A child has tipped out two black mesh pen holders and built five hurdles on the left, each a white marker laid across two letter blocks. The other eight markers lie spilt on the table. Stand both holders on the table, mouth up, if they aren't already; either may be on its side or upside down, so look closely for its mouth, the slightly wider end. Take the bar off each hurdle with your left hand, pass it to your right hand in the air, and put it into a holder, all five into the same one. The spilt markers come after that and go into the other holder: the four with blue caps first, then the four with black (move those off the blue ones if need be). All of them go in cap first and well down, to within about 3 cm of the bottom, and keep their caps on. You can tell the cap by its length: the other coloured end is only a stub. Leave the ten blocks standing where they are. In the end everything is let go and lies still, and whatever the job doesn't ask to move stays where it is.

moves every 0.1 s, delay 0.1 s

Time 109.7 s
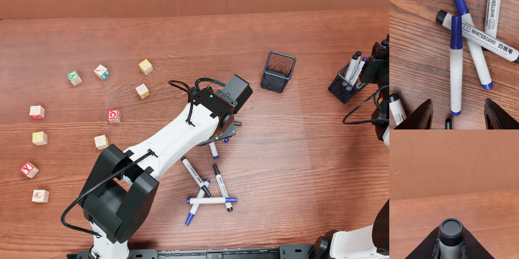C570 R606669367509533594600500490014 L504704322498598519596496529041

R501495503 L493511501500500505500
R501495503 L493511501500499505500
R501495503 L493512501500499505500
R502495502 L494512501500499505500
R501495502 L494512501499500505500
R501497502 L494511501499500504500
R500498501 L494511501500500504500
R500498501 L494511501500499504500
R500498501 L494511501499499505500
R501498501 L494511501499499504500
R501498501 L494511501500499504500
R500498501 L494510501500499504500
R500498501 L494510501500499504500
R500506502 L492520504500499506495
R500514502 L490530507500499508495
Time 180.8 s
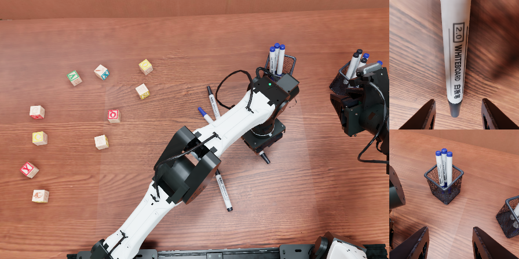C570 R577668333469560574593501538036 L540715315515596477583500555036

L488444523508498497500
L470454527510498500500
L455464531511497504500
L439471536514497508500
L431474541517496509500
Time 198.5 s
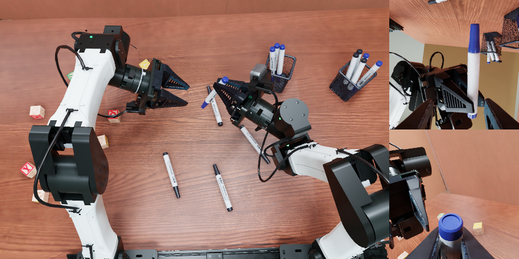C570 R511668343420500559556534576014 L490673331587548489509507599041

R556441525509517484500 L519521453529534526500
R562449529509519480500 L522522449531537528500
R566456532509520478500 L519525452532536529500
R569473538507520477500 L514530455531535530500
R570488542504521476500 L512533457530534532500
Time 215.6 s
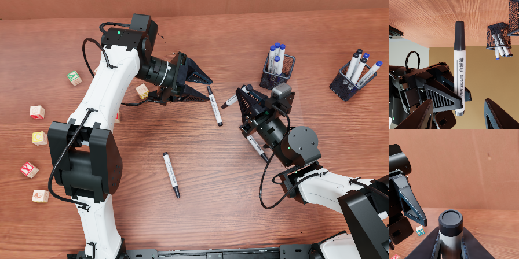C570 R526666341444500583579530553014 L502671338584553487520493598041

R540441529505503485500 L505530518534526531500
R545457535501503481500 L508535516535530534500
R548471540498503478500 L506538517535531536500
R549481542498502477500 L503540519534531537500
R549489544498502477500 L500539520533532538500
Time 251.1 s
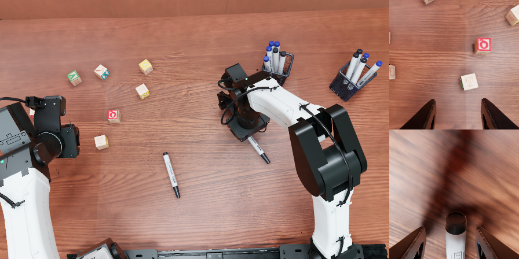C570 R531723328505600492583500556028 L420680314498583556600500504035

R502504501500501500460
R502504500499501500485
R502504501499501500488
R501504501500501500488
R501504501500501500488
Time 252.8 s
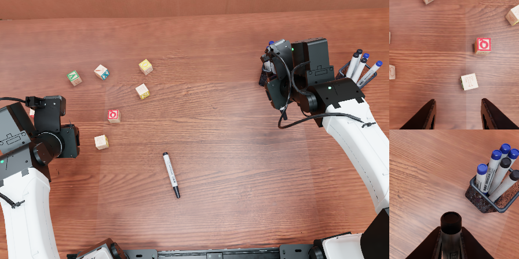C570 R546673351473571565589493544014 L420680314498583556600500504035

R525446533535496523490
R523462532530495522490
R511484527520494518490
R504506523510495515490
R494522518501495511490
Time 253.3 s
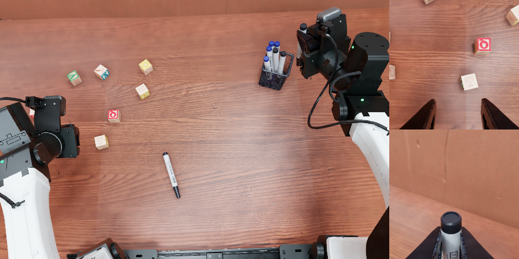C570 R555659369460526588590495543014 L420680314498583556600500504035

R492524516499497508490
R492519514499498505490
R492516512499498504490
R494508507500498503490
R495499503501499503490
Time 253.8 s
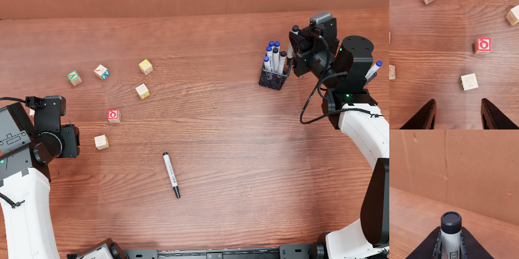C570 R554668374459527587590499543014 L420680314498583556600500504035

R496493501501499503490
R497492500501499503490
R497492500
R497492500
R497492500
R497492500
R497492500
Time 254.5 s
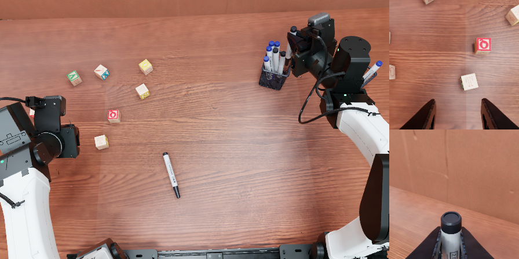C570 R554668375458527587590500543014 L420680314498583556600500504035

R497493500
R498493500
R498493500
R498493500
R498493500
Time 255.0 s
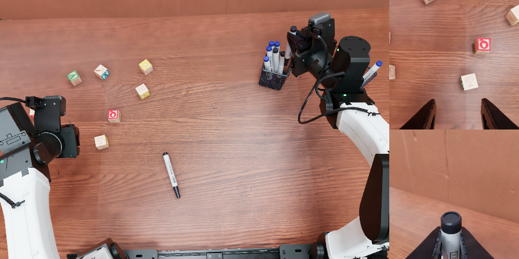C570 R554668375458526587590501543014 L420680314498583556600500504035

R498493500
R498493500
R498493500
R498494500
R499494501
R499494501
R500495501
R500495501
R500495501
R500495501
R500495501
R500503503501498500506
R500512504502497500500
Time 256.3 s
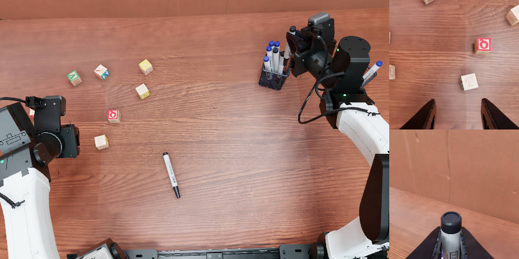C570 R553667375457525587590501544014 L420680314498583556600500504035

R500529505500496499500
R501548503497497499500
R501561498495498499500
R502566494494499499500
R503564492494500499500
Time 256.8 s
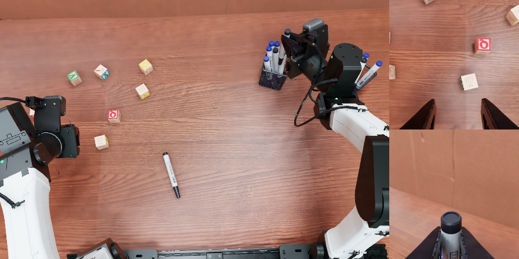C570 R551677376453520586588499548014 L420680314498583556600500504035

R503561492494500499500
R503553493495500499500
R503547493495500499500
R503534493495501498500
R503524494495501498500
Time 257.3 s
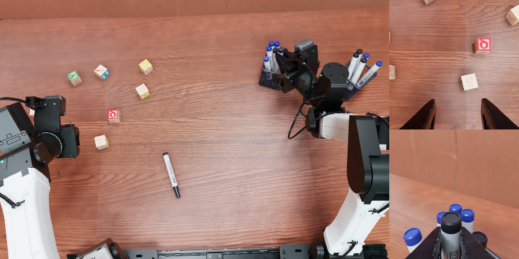C570 R551692375452522585587500549014 L420680314498583556600500504035

R504517495496501498500
R506516496497501498500
R505516496497501498500
R505516496497501498500
R504516496497501498500
R505516496497501498500
R505516496497501499500
R505516496496501499500
R504517496496501498500
R504517496496501498500
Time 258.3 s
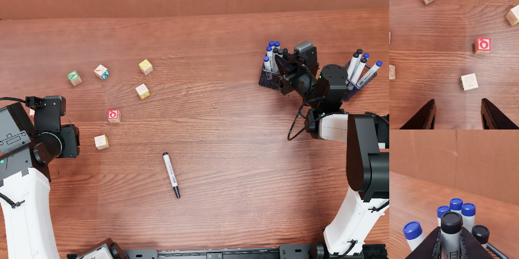C570 R551692375452521585587500549014 L420680314498583556600500504036

R504517496496501499500
R505517496496501499500
R505517496496501498500
R505517496496501499500
R504517496496501499500
R504517496496501499500
R504517495496501499500
R505517496496501499500
R505517496496501499500
R504517496496501499500
R504517495496501499500
R504517496496501499500
R504517496496501499500
R507528493494501498500
R509538491492502497500
R508536491493502497500
R507528492494502497500
R507520494496502498500
R507520495496502498500
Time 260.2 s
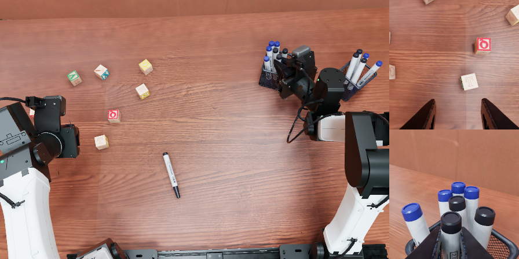C570 R551696374452524585587501549014 L420680314498583556600500504036

R505509497497501499500
R503499499499501499500
R503499499
R504499499
R505499500
R505499500
R505499500
R505499500
R505499500
R504499500
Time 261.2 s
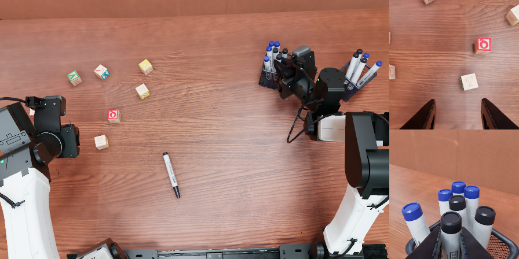C570 R551697374452525584587501549014 L420680314498583556600500504036

R503499500
R503499500
R503499500
R503499500
R503499500
R503499500
R502499500
R502499500
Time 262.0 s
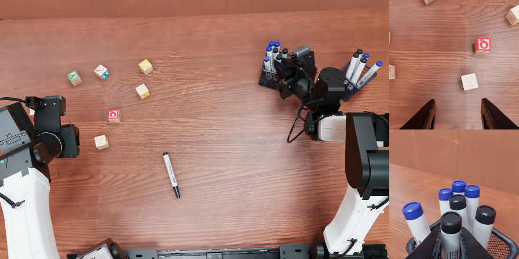C570 R551697374452525584587501549014 L420680314498583556600500504036

hold
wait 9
R502489496501500500528
R504477492503500500528
R507465487503500500515
R509463483
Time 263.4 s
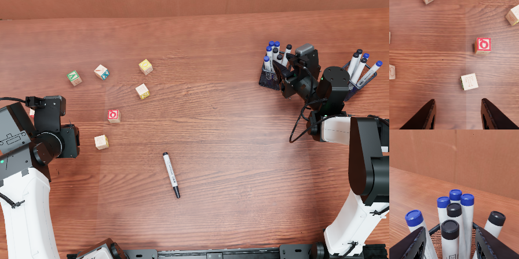C570 R554687372454523586588499547041 L420680314498583556600500504036

R502456482500500499500
R494450483499499498500
R473462477493499495500
R457475473487501493500
R439489470482501491500
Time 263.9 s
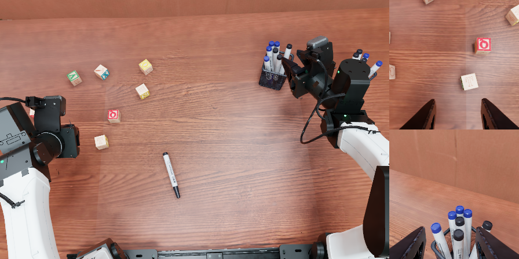C570 R550676360456537582588502547041 L420680314498583556600500504036

R435497471479504489500
R436508472476507488500
R438517474474510488500
R439519474474511488500
R437523475473512488500
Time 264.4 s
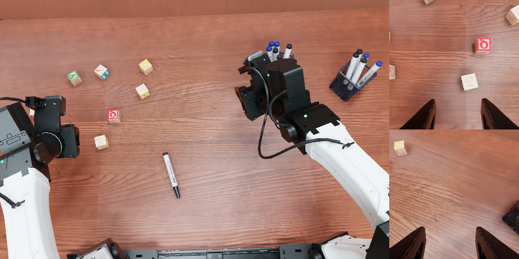C570 R520680340465574557587503549041 L420680314498583556600500504036

R435525473473512488500
R432524472474512490500
R432525472475512491500
R433527471475512492500
R438528473477511492500
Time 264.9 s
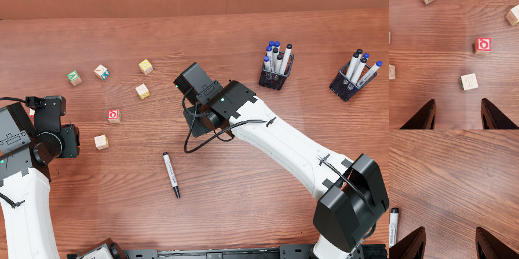C570 R496689323488596524591501541041 L420680314498583556600500504036

R441529474478509494500
R446531475480508496500
R451533475481507497500
R462538479485505498500
R470543483488504499500
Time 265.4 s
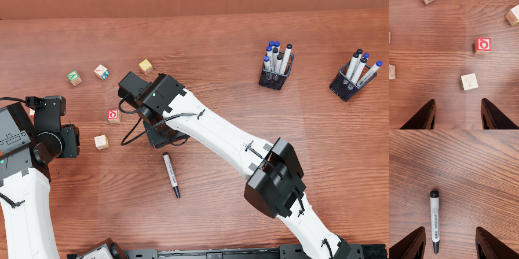C570 R477698314499600500594501534041 L420680314498583556600500504036

R485546484490503497500
R495547484492502495500
R498539486493501496500
R499530487494501496500
R497521490495501497500
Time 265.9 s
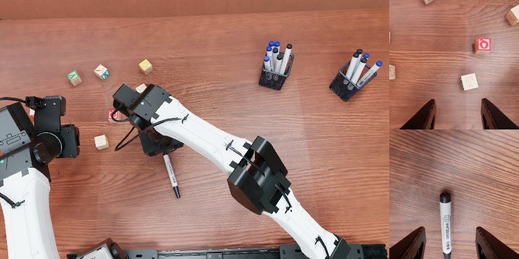C570 R476706312502600495595500532041 L420680314498583556600500504036

R497519490496501497500
R496519490496500498500
R496519490496500497500
R497519490496500497500
R496518491496500498500
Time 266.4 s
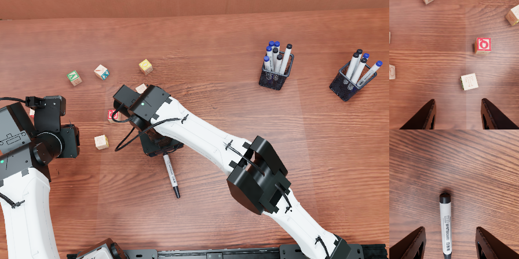C570 R476707312502600495595500532041 L420680314498583556600500504036

R496518491496500498500
R497518491496500498500
R497518491496500498500
R497518491496500498500
R496517491496500498500
R496517491496500498500
R496516491496500498500
R496516491496500498500
R496516491496500498500
R496516492496500498500
R496517491496500498500
R497516492496500498500
R497515493497500498500
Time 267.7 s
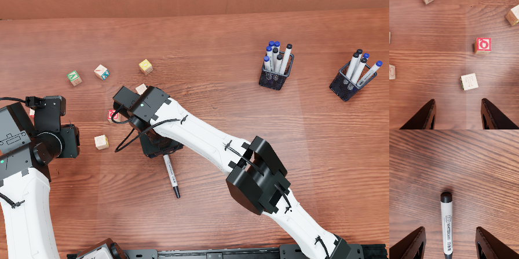C570 R476707311502600494595500532041 L420680314498583556600500504036

R498515494497500498500
R498515494497500497500
R498516494497500497500
R497515494497500498500
R497514495497500498500
R497514494497500498500
R497514495498500498500
R496528490496500497500
R497542485494500496500
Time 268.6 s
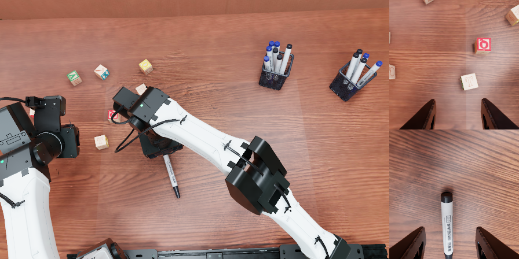C570 R475709311501600494595501532041 L420680314498583556600500504036

R499549482494501495500
R502550482494501495500
R503544485495501496500
R503539488496501496500
R503535489496501496500
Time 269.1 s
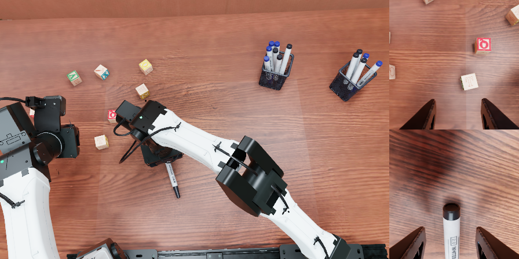C570 R475720308503600492595500532041 L420680314498583556600500504036

R502533490497501497500
R502528490497500497500
R503522490496500496500
R503522490496500496500
R503522490496500496500
R503522490496500496500
R503522490496500496500
R503514494498500498500
R503506497499501499500
R503507496
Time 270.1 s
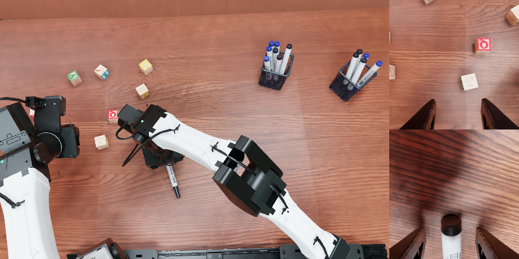C570 R475723308502600492595500532041 L420680314498583556600500504036

R502507496
R502507496
R502507496
R502507496
R502507496
R502507496
R502507496
R502507496498501498460
R502507496498501498460
R501507497499500499484
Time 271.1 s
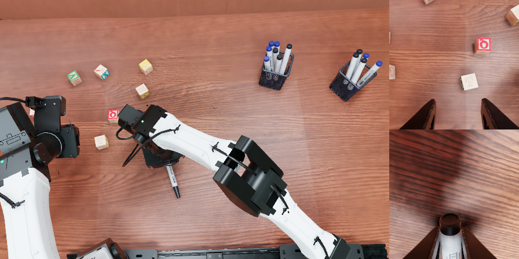C570 R475723307503600493595500531013 L420680314498583556600500504036

R502507497499500499488
R502507497499500499488
R502507497498500498488
R498492499500500500490
R494476502501500502490
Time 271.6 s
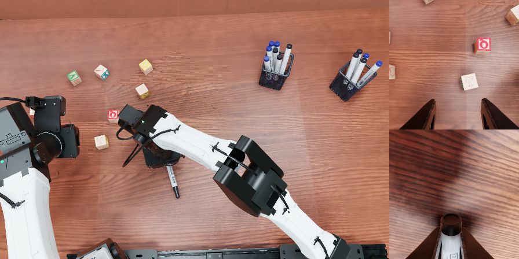C570 R476723307504600492595499531013 L420680314498583556600500504036

R495461504502500504490
R494448508504500507490
R510444513505501511490
R522441518507501515490
R540441528510502520490
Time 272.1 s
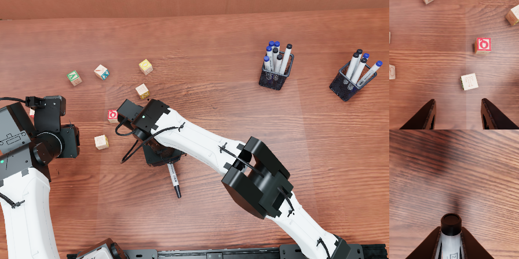C570 R481708310495600495596506529014 L420680314498583556600500504036

R549445535513502522490
R554450536516500522490
R554452534519498521490
R553454532521497519490
R552455532522496518490
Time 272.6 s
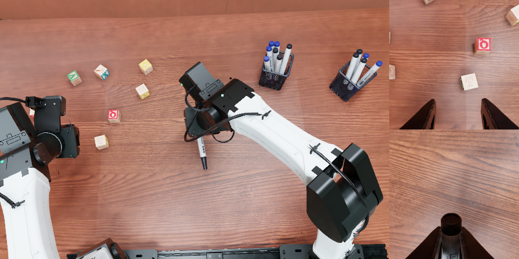C570 R504689327465591522592529526014 L420680314498583556600500504036

R552456533524495515490
R552457533526495513490
R551458532529495509490
R551458532531495506490
R552459531532495503490
